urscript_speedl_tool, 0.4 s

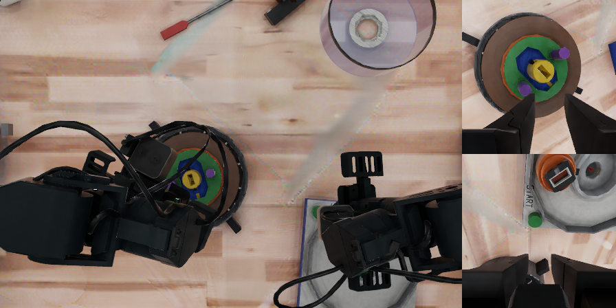R 158 726 -93, -32 94 -10, 4 -9 -100, 21. L -80 678 -50, 33 94 9, 87 -26 -42, 22. Camera 856, 0 100 0, 100 0 0

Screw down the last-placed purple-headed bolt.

speedl(in_tool([0.000, 0.000, 0.000, 0.00, 0.00, 0.00]), a=5) # right
rq_move(191) # right
speedl(in_tool([0.002, -0.009, 0.000, 0.39, -0.06, -2.01]), a=5) # left
rq_move(188) # left
